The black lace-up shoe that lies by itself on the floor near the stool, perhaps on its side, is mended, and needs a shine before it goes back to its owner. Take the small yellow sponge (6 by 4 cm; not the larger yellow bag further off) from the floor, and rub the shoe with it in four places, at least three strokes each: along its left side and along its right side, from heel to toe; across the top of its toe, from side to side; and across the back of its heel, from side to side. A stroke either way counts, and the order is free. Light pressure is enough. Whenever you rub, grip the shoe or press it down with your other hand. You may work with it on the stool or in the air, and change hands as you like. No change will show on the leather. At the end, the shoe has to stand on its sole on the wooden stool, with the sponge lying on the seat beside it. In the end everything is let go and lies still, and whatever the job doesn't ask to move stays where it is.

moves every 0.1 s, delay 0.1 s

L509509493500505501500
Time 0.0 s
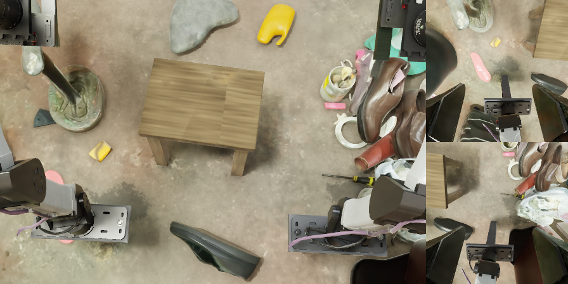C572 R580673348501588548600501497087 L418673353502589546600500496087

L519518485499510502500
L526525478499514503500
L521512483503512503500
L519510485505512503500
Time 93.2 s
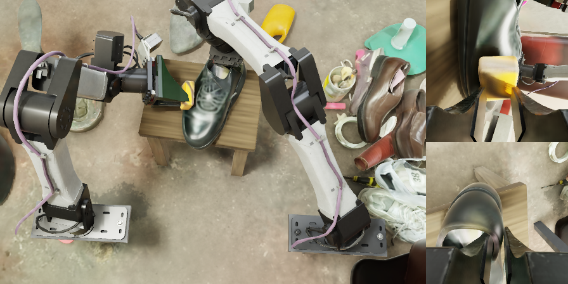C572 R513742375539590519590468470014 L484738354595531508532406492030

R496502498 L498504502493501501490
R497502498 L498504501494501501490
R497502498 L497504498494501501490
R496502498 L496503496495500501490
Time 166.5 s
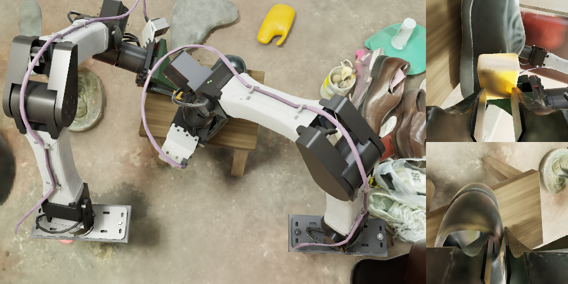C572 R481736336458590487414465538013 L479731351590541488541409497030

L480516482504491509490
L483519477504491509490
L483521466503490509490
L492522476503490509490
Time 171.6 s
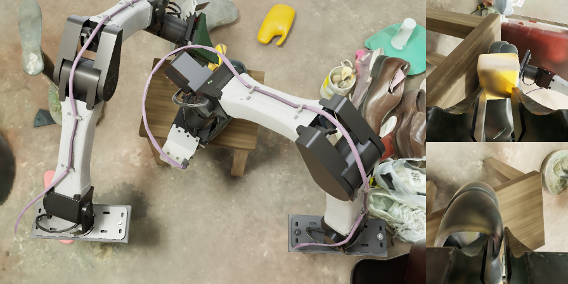C572 R482737336459590488414466538013 L501742380589542482541409491030

R497499498498501501490 L508491518501503504490
R495499495497502502490 L490480505501501510490
R494499497496506501490 L478474497502499517490
R493500501496511501490 L471472497503497522490
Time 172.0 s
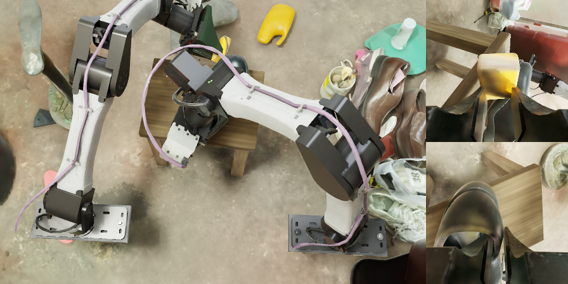C572 R481736337458590489414465537013 L501746384585549480548413490030

R492500508497518501490 L468468496505496524490
R493503513497522500490 L465464496507495525490
R497508512495526498490 L464466493507494525490
R501514509492528496490 L464470492507494526490
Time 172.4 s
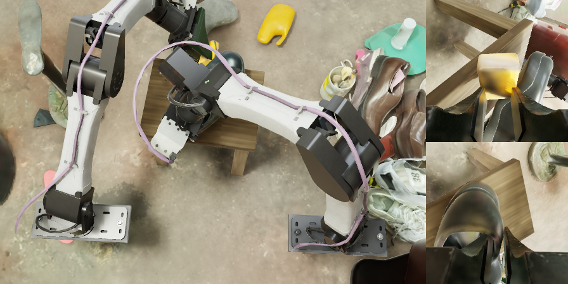C572 R475731342451587499422457545013 L492744381570569482568428490030

R504521507490529494490 L465474492507493526490
R507528505488529493490 L466476493508492526490
R509534503487528493490 L469478492508492526490
R511535501487527493490 L470479493509491526490
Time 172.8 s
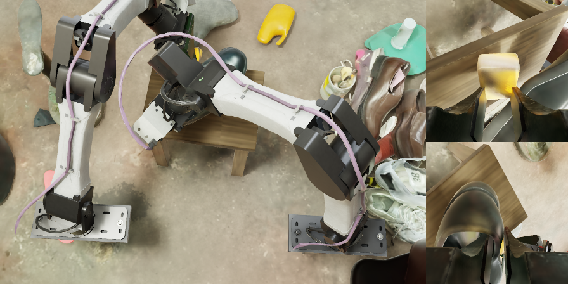C572 R472730348450586510434454560013 L482744376550585486585449491030

R512535499488523493490 L475482493509491526490
R512533497489520493490 L478484491509492526490
R512533493489515493490 L481488493510492525490
R512534491489512493490 L483490495511491525490
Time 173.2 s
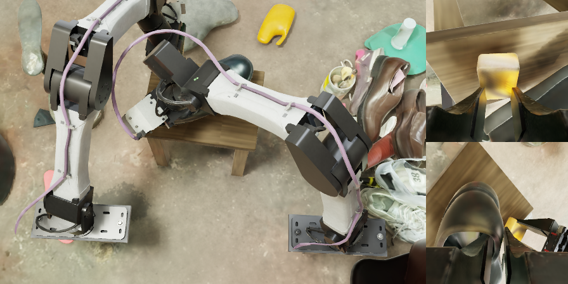C572 R472731351451586516444455569013 L474747370526596488596473493030

R513534489489509493490 L486493499511491524490
R513535488489508493490 L491493505512491520490
R513535487489507493490 L494491508513492516490
R514537486489507492490 L497492510511493510490
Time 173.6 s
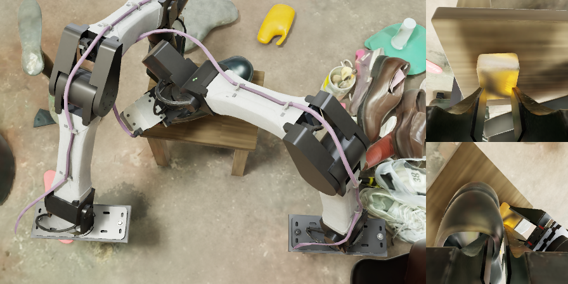C572 R471732351450585517446454570013 L471751366505599491600495495030

R515539485488507492490 L498492510510494505490
R516540485488507492490 L498492510508495503490
R516541485488506492490 L498494510508495502490
R516542485489506492490 L498497510507495502490
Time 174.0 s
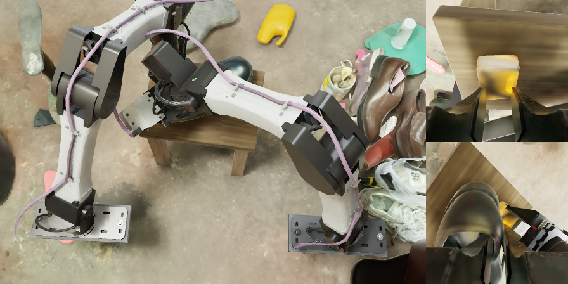C572 R471732352450585517446454571013 L471752366502600493600498496030

R516542485489506492490 L498496511507496502490
R516542485489506492490 L498497511507496502490
R517542485489506492490 L499498511507496502490
R517542485489506492490 L499498511507496502490
